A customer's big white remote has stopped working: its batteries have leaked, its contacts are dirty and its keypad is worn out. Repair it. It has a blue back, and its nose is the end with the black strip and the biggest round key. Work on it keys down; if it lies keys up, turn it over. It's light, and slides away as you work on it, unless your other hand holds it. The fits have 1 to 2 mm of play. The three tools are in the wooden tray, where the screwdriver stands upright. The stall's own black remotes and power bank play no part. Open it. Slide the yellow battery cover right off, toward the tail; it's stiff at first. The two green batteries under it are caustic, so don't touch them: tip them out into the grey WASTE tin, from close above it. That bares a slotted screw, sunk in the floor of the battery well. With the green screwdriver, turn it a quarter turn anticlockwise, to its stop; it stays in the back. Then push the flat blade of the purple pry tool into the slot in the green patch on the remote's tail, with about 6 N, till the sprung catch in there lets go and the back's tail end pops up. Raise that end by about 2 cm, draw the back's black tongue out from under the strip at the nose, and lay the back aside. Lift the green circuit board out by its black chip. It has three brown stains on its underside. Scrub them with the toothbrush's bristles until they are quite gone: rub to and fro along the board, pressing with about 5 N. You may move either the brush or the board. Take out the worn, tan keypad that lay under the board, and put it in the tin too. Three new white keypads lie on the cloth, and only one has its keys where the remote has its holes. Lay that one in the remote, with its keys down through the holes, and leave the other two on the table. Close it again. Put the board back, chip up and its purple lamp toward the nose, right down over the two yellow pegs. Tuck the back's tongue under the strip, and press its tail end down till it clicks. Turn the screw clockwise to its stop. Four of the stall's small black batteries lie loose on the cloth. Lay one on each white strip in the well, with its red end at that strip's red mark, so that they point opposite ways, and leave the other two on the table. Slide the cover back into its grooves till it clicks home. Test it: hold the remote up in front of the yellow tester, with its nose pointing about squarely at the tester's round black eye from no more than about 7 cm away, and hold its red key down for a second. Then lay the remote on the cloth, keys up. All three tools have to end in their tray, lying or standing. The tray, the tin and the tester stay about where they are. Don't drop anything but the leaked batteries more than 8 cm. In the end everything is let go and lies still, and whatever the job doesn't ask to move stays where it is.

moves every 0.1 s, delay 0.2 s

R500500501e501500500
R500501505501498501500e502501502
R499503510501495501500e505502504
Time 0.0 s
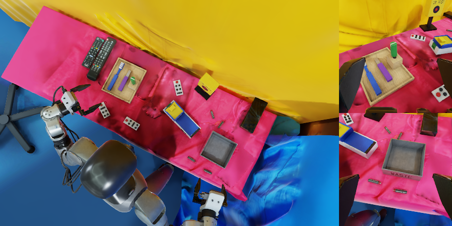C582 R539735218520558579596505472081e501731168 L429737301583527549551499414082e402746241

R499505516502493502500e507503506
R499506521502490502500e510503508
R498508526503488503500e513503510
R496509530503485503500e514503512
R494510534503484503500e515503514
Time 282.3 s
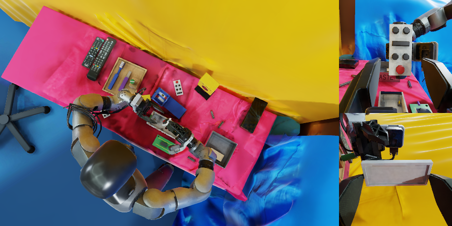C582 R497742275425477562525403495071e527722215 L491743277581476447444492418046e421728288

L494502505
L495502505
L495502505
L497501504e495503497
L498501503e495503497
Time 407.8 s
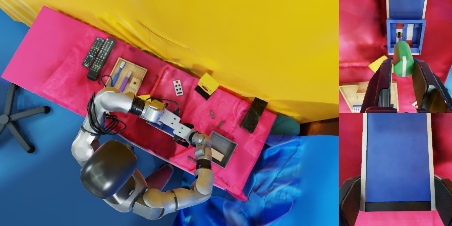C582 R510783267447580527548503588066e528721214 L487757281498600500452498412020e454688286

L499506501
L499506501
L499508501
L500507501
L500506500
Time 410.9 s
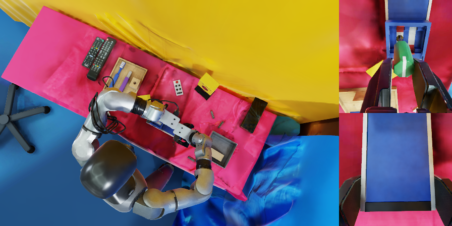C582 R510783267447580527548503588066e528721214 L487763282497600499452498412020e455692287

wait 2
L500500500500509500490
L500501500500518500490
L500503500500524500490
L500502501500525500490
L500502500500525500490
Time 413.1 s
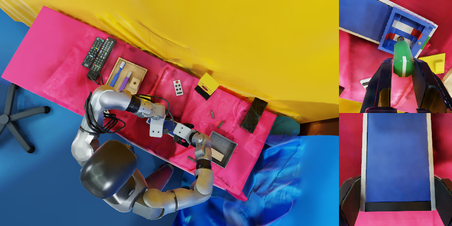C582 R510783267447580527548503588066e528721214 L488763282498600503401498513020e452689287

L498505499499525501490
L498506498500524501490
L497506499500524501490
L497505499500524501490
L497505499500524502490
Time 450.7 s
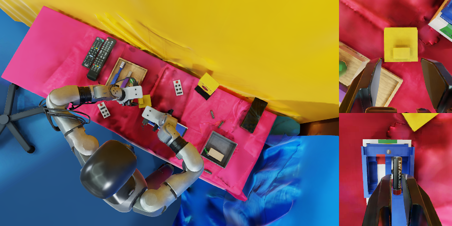C582 R488770281474594524548492587009e520714235 L465771302548587503511498401044e408703288

R500505500
R500505500
R500506500
R499506499
R499506499
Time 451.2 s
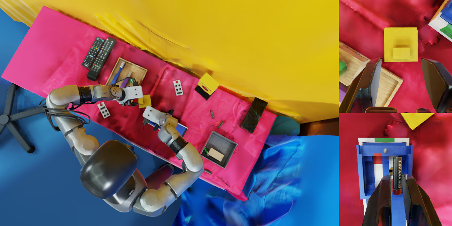C582 R489771282474593525549491587009e520715235 L465771302548587503511498401044e408703288

R499505499
R499503500
R499502499
R500502499
R499502499
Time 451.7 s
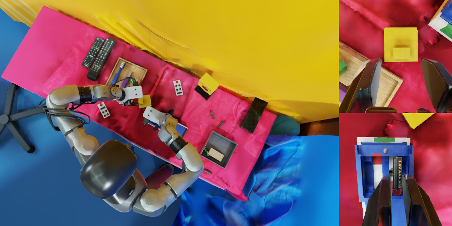C582 R489772282474593525549491587009e519715235 L465771302548587503511498401044e408703288

R499502499
R500502499
R500502499
R500502499
R500502499
R499502499
R499501499
hold
hold
R499501498
R499502498
R499502498
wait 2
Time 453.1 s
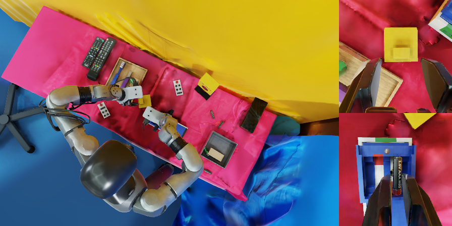C582 R489773281474593525549491587009e519716235 L465771302548587503511498401044e408703288

hold
R500502500
R500503500
R500503500
R500503500
R499504501
R499503501
R500503501
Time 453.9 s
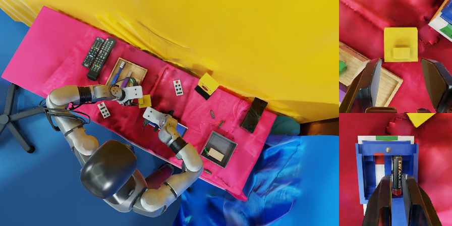C582 R489774281474593524549491587009e519716235 L465771302548587503511498401044e408703288

R500504501
R500504501
R500502501
hold
hold
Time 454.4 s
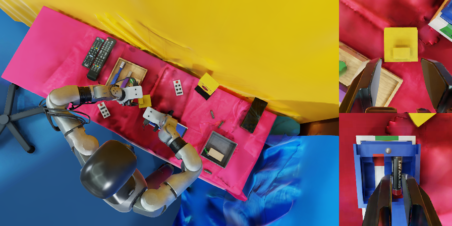C582 R489776281474593524549491587009e519717235 L465771302548587503511498401044e408703288

hold
R500500500500500500514
R500500500500500500505
hold
hold
hold
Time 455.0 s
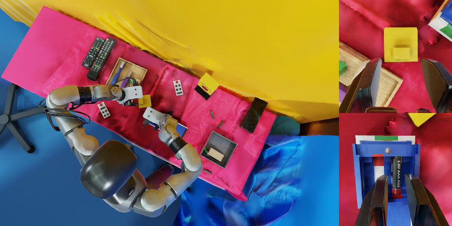C582 R489776281474593525549491587015e519717235 L465771302548587503511498401044e408703288

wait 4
R500496500
R500493500
R500490500
R500488501
R500471501
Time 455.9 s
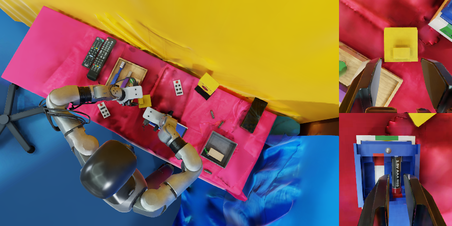C582 R489775281474593525549490587014e519715235 L465771302548587503511498401044e408703288

R500454500
R499463500
R497482498
R498496498
R499497500
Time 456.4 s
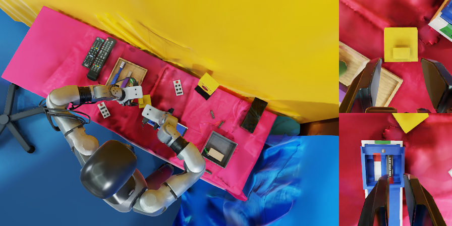C582 R489763282475593525549490587014e521710236 L465771302548587503511498401044e408703288

R500497500
R500497501
R500497501
R500497501
R500497501
R500497501
R500497501
R500497501
R501498501
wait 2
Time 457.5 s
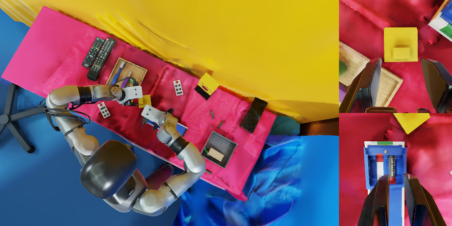C582 R489763281474593525549491587014e521709235 L465771302548587503511498401044e408703288

hold
R513487486500500500508
R526474471499499501508
R534466460498498501505
R528465458498496502500
R518476469498496502500
R509486480499496502500
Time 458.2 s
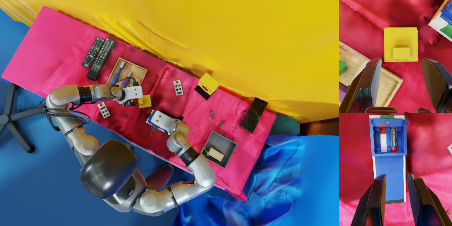C582 R500754272475594524551492586021e528703225 L465771302548587503511498401044e408703288

R504493487499497502500
R508493488
R508494488
R508495488
R509495488499499501500
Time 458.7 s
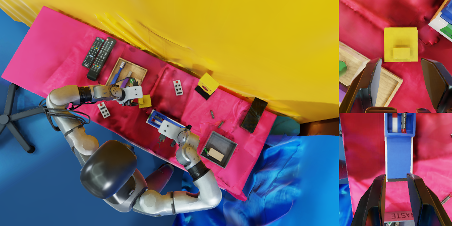C582 R506747263473594522549493587021e531697214 L465771302548587503511498401044e408703288

R508496489
R508501490
R509506489499499501500
R510509488
R510510487
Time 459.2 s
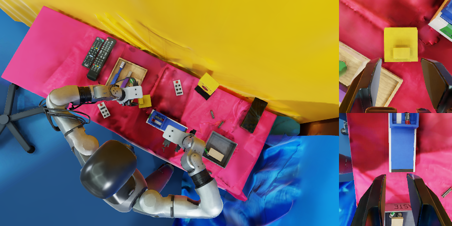C582 R509745259472593522548494588021e532695207 L465771302548587503511498401044e408703288

R511510487
R511510487498500500500
R510510487
R510510488
R510510488498500501500
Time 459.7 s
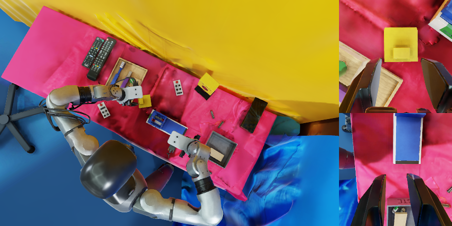C582 R514748254471593521547495588021e532695200 L465771302548587503511498401044e408703288

R510511488
R511512487
R511512486
R511512487
R511512487498500501500
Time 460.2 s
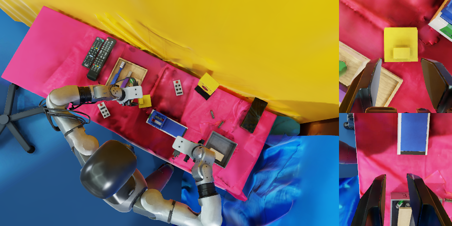C582 R517751250470593520546496588021e531695196 L465771302548587503511498401044e408703288

R511512487
R510511487
R510511486
R510511486
R511512486498500500500
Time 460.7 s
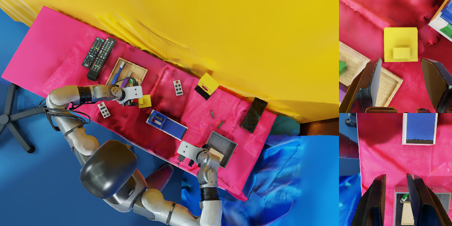C582 R522754245469593519546497589021e530695193 L465771302548587503511498401044e408703288

R511512486
R511512485
R511512485
R511512485
R510511486498501501500
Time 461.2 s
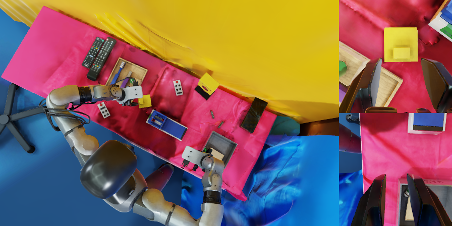C582 R526758241469593518545497589021e529695191 L465771302548587503511498401044e408703288

R511511485
R511512485
R510512484
R511512484498501501500
R511512483
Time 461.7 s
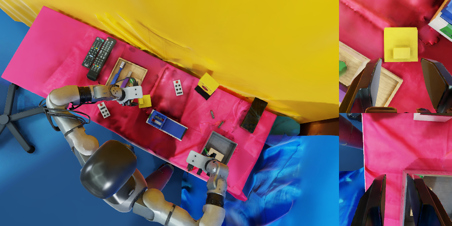C582 R531762236469593518545498589021e529696189 L465771302548587503511498401044e408703288

R511512483
R509512484498500501500
R508512485
R508511486
R507511486
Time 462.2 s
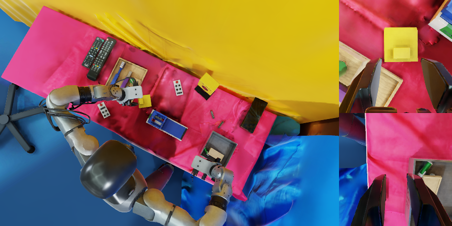C582 R535765231469593517544498590021e529697189 L465771302548587503511498401044e408703288

R506510487
R505510487497501501500
R505509488497501501500
R504509488497501502500
R504508488498501502500
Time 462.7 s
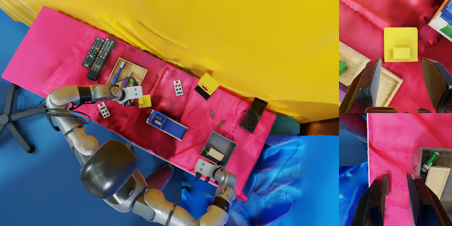C582 R538767229469594517544498590021e529699189 L465771302548587503511498401044e408703288

R503508488
R503507488
R502507489497501501500
R502507490497501501500
R501507490497501501500
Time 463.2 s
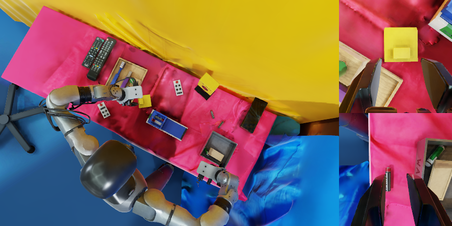C582 R540769226468593517544499590021e530700190 L465771302548587503511498401044e408703288

R501507489
R501507489497501501500
R501507489
R502507490
R502506489
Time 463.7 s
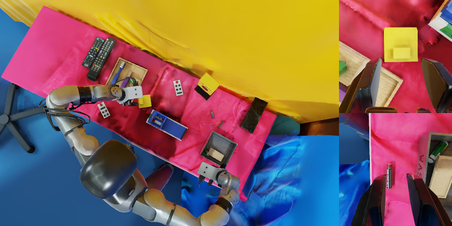C582 R541770225468593516543499590021e530701190 L465771302548587503511498401044e408703288

R501506490
R501506489498501501500
R501507489497501501500
R501507489497501501500
R500506490497501501500
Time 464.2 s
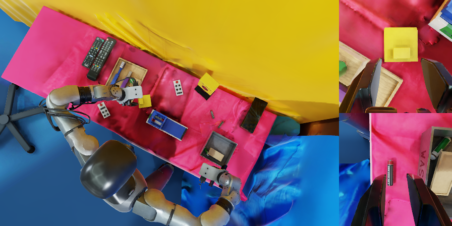C582 R543771224468593516543499590021e530702190 L465771302548587503511498401044e408703288

R499505491498502501500
R499504492498502501500
R499504492498502502500
R499504492498501501500
R499504493
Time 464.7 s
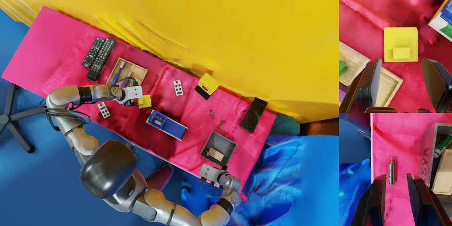C582 R543772224468594516543499590021e530702190 L465771302548587503511498401044e408703288

R498504493498501501500
R498504492497502501500
R499504492497502501500
R499504492497502501500
R500503492
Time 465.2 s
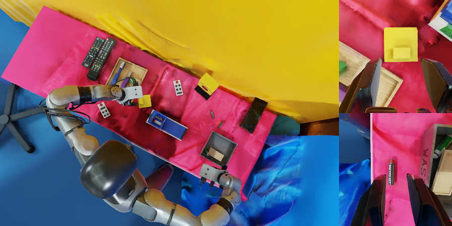C582 R543772224468593516543499590021e530703190 L465771302548587503511498401044e408703288

R500503492
R500503492
R500503492
R500503492
R500503492
R500503492
R500503492
R500503492
R500503494
R500502496
R500501498
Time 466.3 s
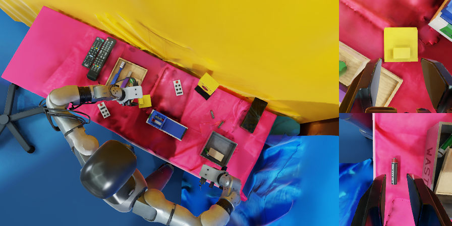C582 R543772222468593515544501590021e530703190 L465771302548587503511498401044e408703288

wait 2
R500505499
R501509499
R501512499
R501511500500500500500
R501510499
R501510500
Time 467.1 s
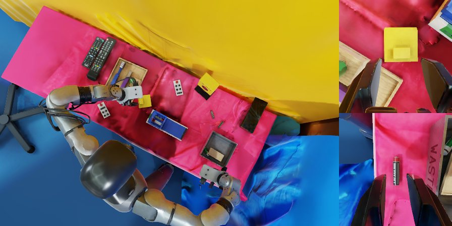C582 R543775222467593514545502589021e530704191 L465771302548587503511498401044e408703288

R500509499
R500508499500500500500
R500507499
R499507500
R498507500
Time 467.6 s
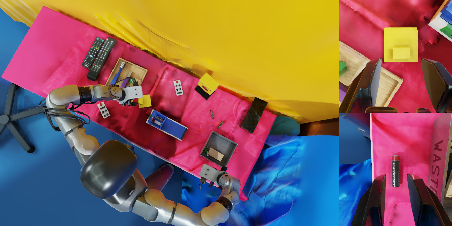C582 R543778222468593515546502589021e530707192 L465771302548587503511498401045e408703288

R498507499
R498506499
R499506500
R498506500
R498507499
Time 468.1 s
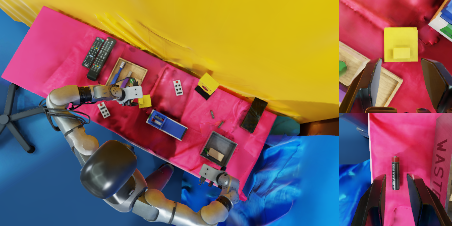C582 R543780222468593515546501589021e530709193 L465771302548587503511498401045e408703288

R498506499
R498506499
R499505499
R499505499
R498506499
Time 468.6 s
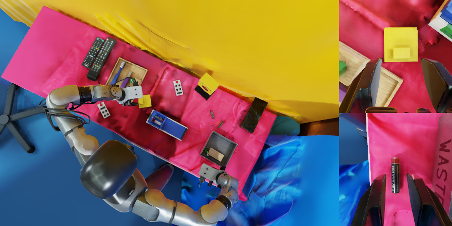C582 R543782222468593515546501589021e530710193 L465771302548587503511498401045e408703288

R498505499
R498503499
R499502499
R498502499
R499502499
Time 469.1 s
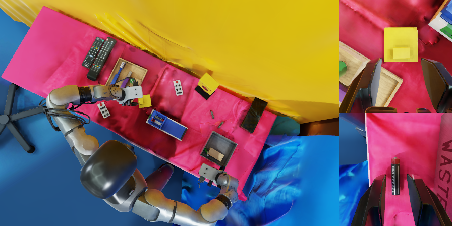C582 R543783222468593515546501589021e530711194 L465771302548587503511498401045e408703288

R498502499
R498501499
R498501499
R499501499
R500501498
R500501498
hold
